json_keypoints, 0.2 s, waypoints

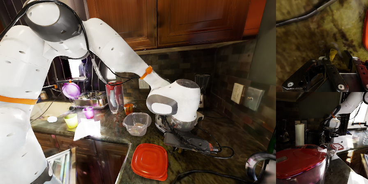R 555 -196 13, 11 12 -99, -62 79 2, 36. Camera 222 -421 426, 48 83 -29, 85 -52 -7
{"arm": {"points": [541.7, -210.4, 131.8, 572.1, -218.2, 12.7, 537.9, -174.5, 14.1]}}

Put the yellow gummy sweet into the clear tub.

{"arm": {"points": [541.7, -210.2, 133.8, 561.1, -204.1, 15.1, 548.6, -188.2, 15.6]}}
